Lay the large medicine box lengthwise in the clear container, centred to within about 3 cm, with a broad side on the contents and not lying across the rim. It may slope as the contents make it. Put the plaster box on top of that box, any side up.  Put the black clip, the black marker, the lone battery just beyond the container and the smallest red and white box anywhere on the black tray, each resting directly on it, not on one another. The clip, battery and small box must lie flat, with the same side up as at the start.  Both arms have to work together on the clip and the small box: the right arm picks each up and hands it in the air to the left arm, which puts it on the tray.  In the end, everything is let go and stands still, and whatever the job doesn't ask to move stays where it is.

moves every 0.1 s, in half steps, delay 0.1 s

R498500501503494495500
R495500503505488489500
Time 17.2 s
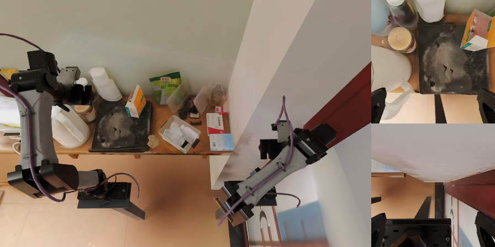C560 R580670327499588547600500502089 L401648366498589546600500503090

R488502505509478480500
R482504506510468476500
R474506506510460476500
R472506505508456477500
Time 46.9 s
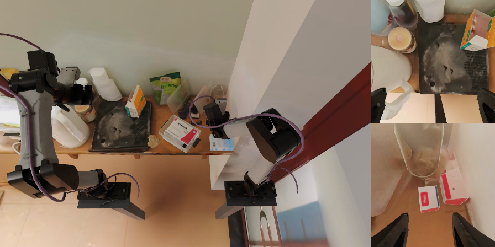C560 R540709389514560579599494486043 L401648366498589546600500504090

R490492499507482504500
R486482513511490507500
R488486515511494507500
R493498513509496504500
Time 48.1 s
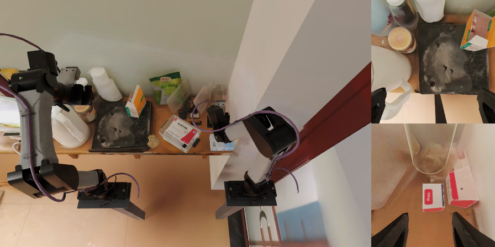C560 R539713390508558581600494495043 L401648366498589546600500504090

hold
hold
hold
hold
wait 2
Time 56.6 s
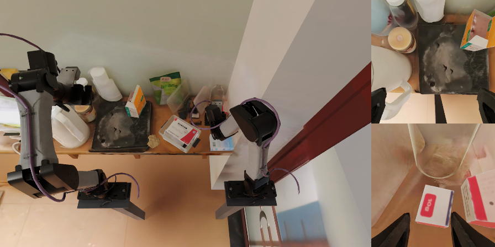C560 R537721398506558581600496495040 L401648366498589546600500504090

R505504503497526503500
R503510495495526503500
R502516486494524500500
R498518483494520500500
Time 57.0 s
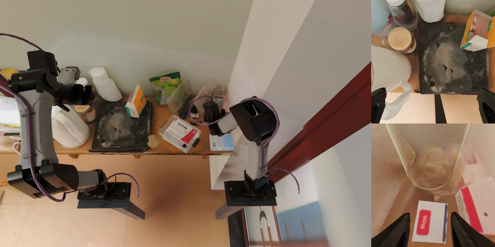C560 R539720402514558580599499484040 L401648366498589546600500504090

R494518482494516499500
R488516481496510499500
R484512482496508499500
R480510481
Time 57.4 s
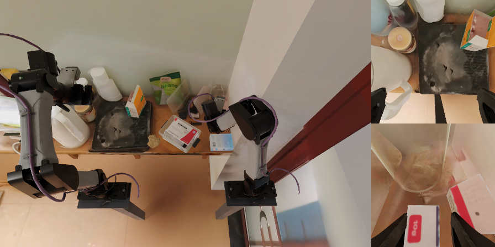C560 R541721402521560577597499474040 L401648366498589546600500504090

R480510482
R480510482
R480510482
R478510482
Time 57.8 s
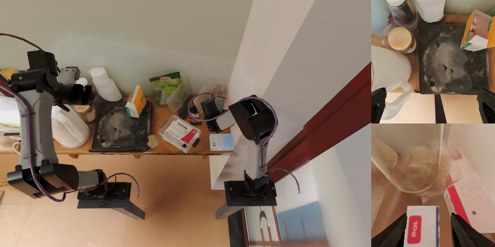C560 R542721402523560576596499472040 L401648366498589546600500504090

R478510482
R479508484
R486506488
R494502492
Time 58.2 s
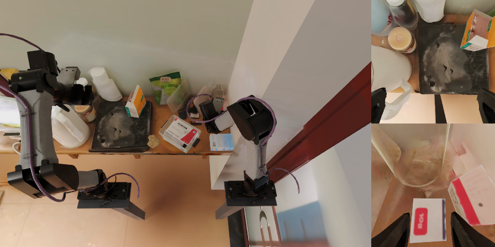C560 R540722401523560576596498472040 L401648366498589546600500504090

R494502492
R492504492
R491502494
R491502494
R492504492
R491502494
R491502494
R491502494
R491502494
R490502489 L508502500498508500460
R489502485 L516506500498516500460
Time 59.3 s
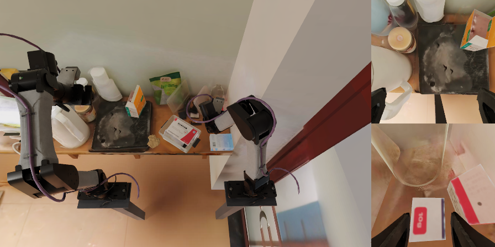C560 R540722401523560576596498472040 L401648366498589546600500503081

R493502486 L531510500496530499477
R498504485 L544516499495540497500
R502504486 L554522499493550496500
R502504486 L559526496491554496500
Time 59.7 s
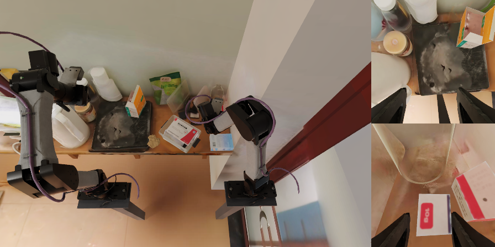C560 R539722400523560577596499473040 L404648366503589546600501492049

R503504488499500498460 L561530495491558494500
R502504490499500498460 L564530493491558494500
R502502492500500500479 L564528491494560492500
R502502492500498500480 L564526491494560492500
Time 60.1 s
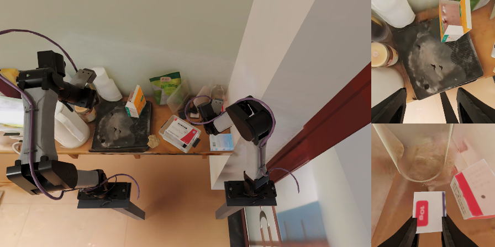C560 R539722399523560577596498472021 L412651367515590542594499467049

R502502492498498500480 L564526491494560490500
R500502492498498500480 L565526490495560488500
R494488499502500500490 L565526488495560488500
R489472503506502501490 L565526488497560487500
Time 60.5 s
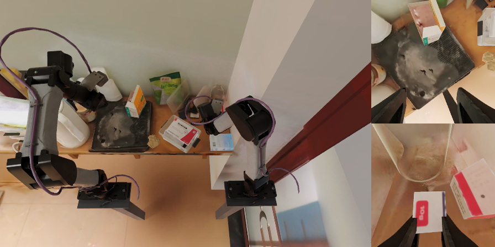C560 R539722399523560577596498472021 L420654367528589535582497442049

R488454499506500501490 L565524488498558485500
R486436497505500503490 L564524485498558485500
R485414492507500504490 L564522485498558483500
R486400490507500504490 L564520483499558481500
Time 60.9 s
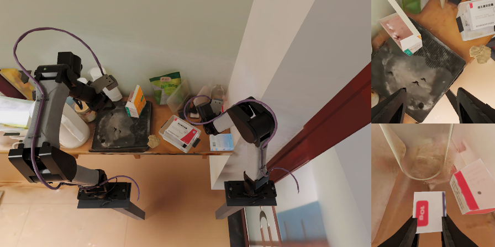C560 R538719398524560577596498472020 L428657367540588526563495423049

R485396486505500503490 L562520483499556481500
R485396480 L558518482499552481500
R488414481501498502490 L550514482497544481500
R475430467496484501490 L551514480497544479500
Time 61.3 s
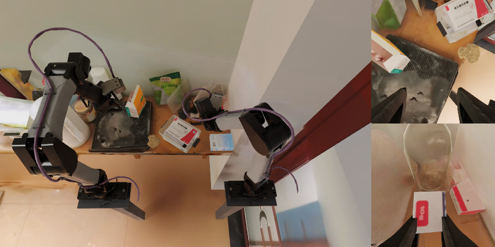C560 R535704396522558579596501473020 L435660367550585517541494409049

R462442453490470499490 L552514480498546477500
R463458460490470499490 L544508480497538481500
R463472466492468500490 L549508479497540479500
R468490473490470499490 L551508480498542477500
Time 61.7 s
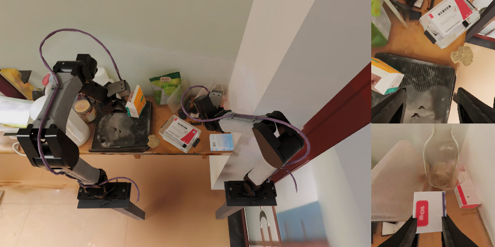C560 R531696391514559579598501482020 L440663367557582508523493403049

R466498471490466499490 L559508478499548471500
R463496466492464500490 L561508480500550469500
R451484459493456502490 L563506479503550466500
R437474455497448503490 L565502479503550464500
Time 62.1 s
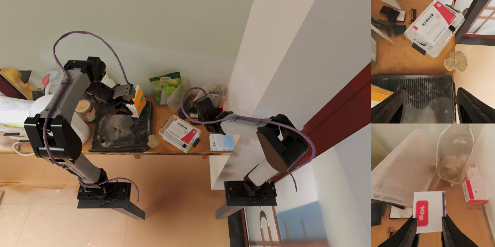C560 R527696387505563577600500494020 L447666366564577495500494400049

R428470451499440506490 L572502477504548460500
R425472448499438504490 L576504476504546460500
R426474450501438504490 L582512471502540461500
R425474452503440505490 L586520468501532465500
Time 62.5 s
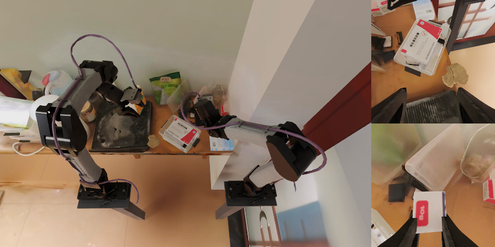C560 R518693380485565575598501519020 L457670365571568482475500403049

R442476461505450505490 L571520471499522471500
R440472460508450508490 L564522475497512479500
R435468457510446511490 L558524482496504484500
R425462452512440511490 L543516486493500488500
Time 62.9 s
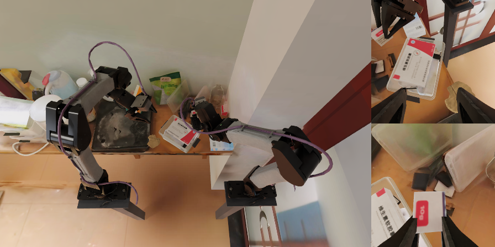C560 R511692374469565569592502540020 L467674361574562474463506407049

R420458449514436512490 L527502490492498490500
R419456446515434512490 L514490495492496492500
R422458443517434513490 L508488492490496491500
R424458443519436513490 L507488487489496493500
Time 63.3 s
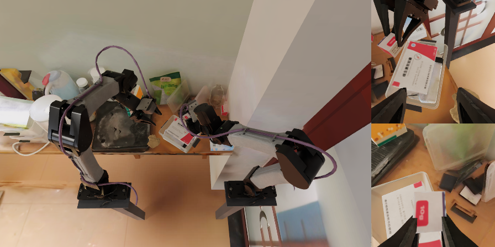C560 R502690368450563560578503562020 L471677360575561474462507408049

R429456445519440513490 L505488487489498493500
R441458456517450513490 L506488485489498493500
R450458461517456515490 L506488485489498493500
R455460466517462515490 L506488485489498493500
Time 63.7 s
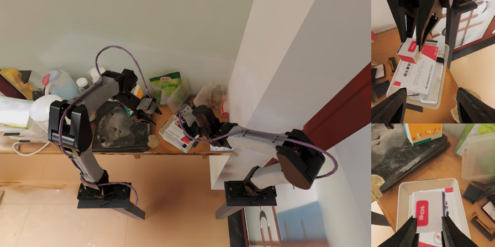C560 R494688361436559549562501579020 L471677361575561474462507408049

R459462467515464514490 L506488483489498493500
R462464470515468512490 L504488483489500493500
R470468474512472511490 L504488483489500493500
R471470476512474511490 L504488483489500493500
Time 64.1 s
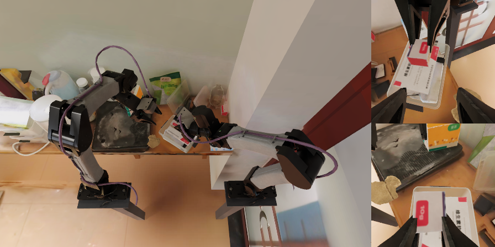C560 R490686358429556543552499586020 L471677361575561474463507408049

R473470477512476511490 L504488483489500493500
R471470476512476511490 L504488483489500493500
R471472476512476511490 L504488483489500493500
R476474480510480511490 L504490483489500495500
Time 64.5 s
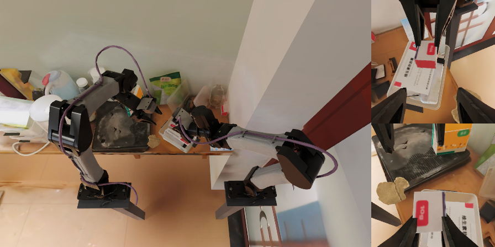C560 R488685356426554540546498589020 L471677361576560474463507407049

R481476485508484510490 L502492486491500496500
R485478488508486508490 L501496490494500499500
R486480488506488508490 L500498492
R486480488506488508490 L500500494
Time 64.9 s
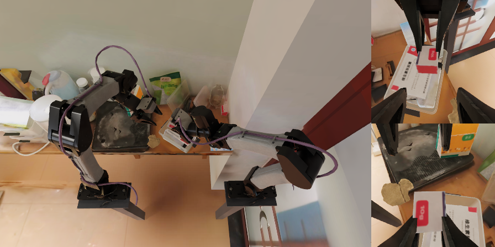C560 R487684355424553538543497590020 L472676360577558473463505407049

R486480490506488508490 L500500494
R486480490506488508490 L500498494
R486480490506488508490 L500498494
R486480490506488508490 L499498496
R486480490506490508490 L499498496
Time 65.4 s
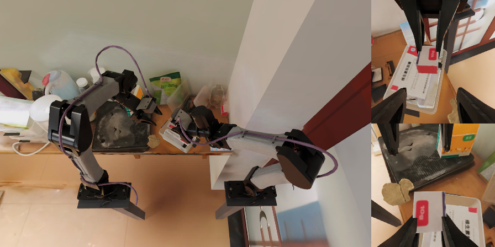C560 R487684355424553538543497590020 L472676360577558472463505407049

R488480491506490508490 L500498494
R488482491504490507490 L501498496
R488480491506490508490 L501498496
R488480491504490507490 L499498496
R488480491504490507490 L499498496
R488480491506490508490 L499498496
R488480491506490508490 L501498496
R488480491506490510490 L501498496
R488480491506490508490 L501498496
R488482491504490507490
R488482491504490507490
R488482491504490507490
R488482491504490507490
R488482491504490507490
R488482491504490507490
R489482493504492507490
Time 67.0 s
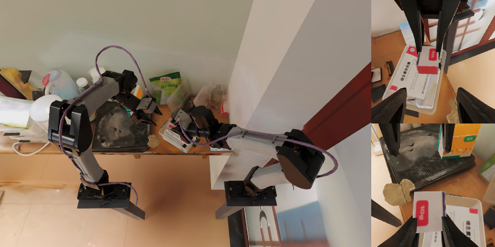C560 R486684355423552537542497591020 L472676359577557472463504407049

R491484494504494507490
R495488497503496505490
R497492497
R499494498
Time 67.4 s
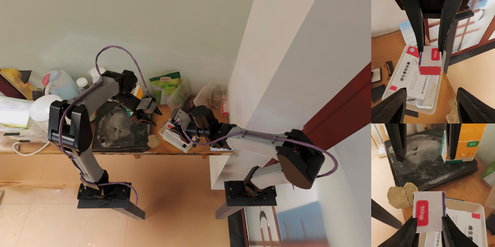C560 R485682354421550536539497592020 L472676359577557472463504407049

R500494498
R500494500
R500494500 L516512496498498493500
R500494500 L531520493495498486500
R500494500 L530520497495498486500
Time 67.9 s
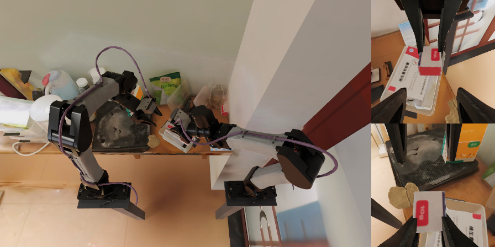C560 R485682354421550535539497592020 L472677358578556471464502407049

R500494500 L536514505501498488500
R500494500 L535512509503496488500
R500494500 L533516506502498490500
R500496500 L525508508504498493500
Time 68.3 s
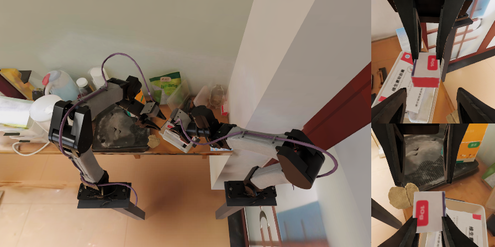C560 R485682354421550535539497592020 L476680356580551469464501407049

R500496500 L522504512506498493500
L520504509505498495500
L521506505
L519504507505498497500
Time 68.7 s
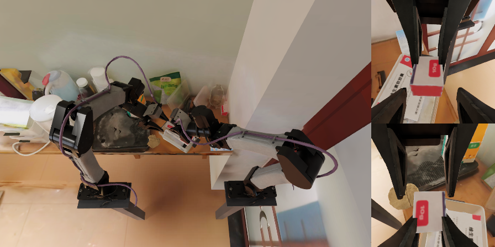C560 R485682354421550535539497592020 L479681355581550470465501407049

L518502509507498498500
L520504509507498498500
L518504509507498498500
L512502509507500498500
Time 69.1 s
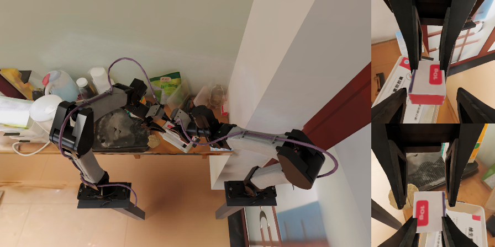C560 R485682354420549535539497592020 L481682355582549470465501406049

L508500510507498498500
L505498512507500498500
L506498510506500500500
L506498510
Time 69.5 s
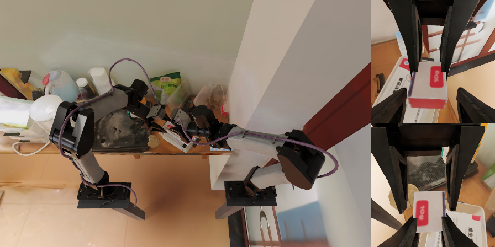C560 R485682354420549535539497592020 L482683355582549470465501406049

L506498510
L506498510
L506498510
L506498510
L505498512
L503498511
L502498509
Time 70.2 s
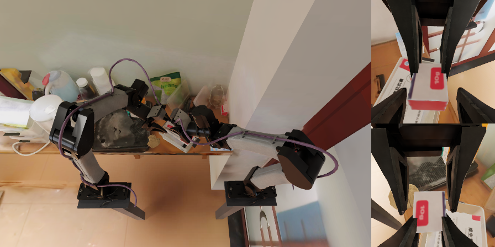C560 R485682354420549535539497592020 L482683355582549470465502406049

L502498509
L502498509
L502500509
L502500509
L502498509
L502498507
L502498507
L502500507
L502500507
L500500508
L500500506502500499460
L500500506502500499460
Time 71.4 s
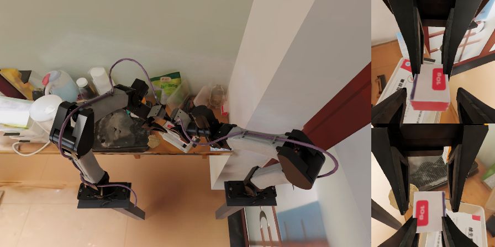C560 R485682354420549535539497592020 L482682355582549470465502406039

L500500506502500500471
L500500506502498500474
L500500506502498500474
L500500506502500500474
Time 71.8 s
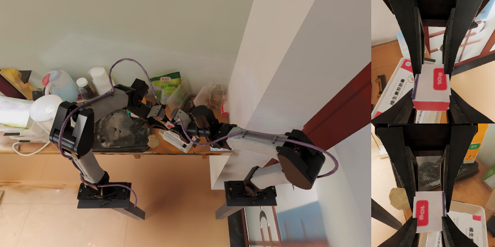C560 R485682354420549535538497592020 L482682355582549471465502406027

L500500506
L500500506
L500500506
L500500506
L500500506
L500500506
L500500506
L500500506
R502500500500500500522 L500500506
R500502500500500500522 L500502506
R500502498500500500519 L501502504
L500506502
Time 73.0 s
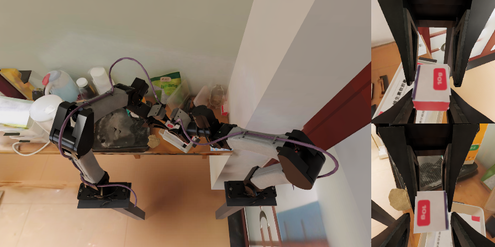C560 R485681354420549535539496592040 L483682356582550471465504407027

L498508500
L498508500
R516476494499500504500 L482494498499500498490
R530452487500500506500 L466480496497498497490
R554444481492504506500 L441474504497494495490
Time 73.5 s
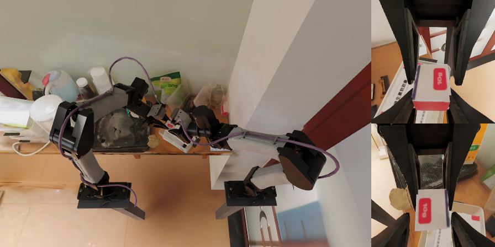C560 R486680354420547536539496592041 L482681356582550471465504407027

R568454476483508502500 L422470513497488495490
R561486478478508497500 L432472508497490495490
R547520485463514491500 L438490509498482493490
R535538492453520488500 L441510512500472494490
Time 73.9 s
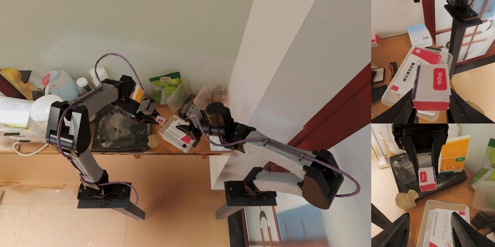C560 R494668352419543539543498590041 L471679361584550478472504404027

R525536498459518490500 L453514507500476494490
R519526507459522492510 L452528517501468494490
R516524517459528492510 L456536528505462495490
R517520523454534493506 L446546527506454493490
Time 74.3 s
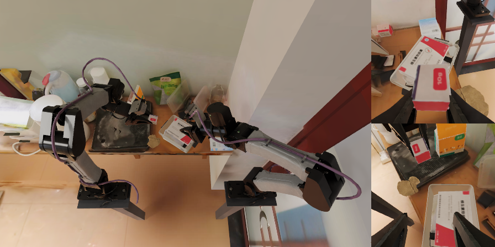C560 R498673351424553537550511586048 L463682363587549490486505401027

R519518523452538494500 L442542535508450492490
R521514524452542496500 L441538539511448490490
R519514523452544496500 L440538541511448488490
R519516523452544496500 L438534540513448489490
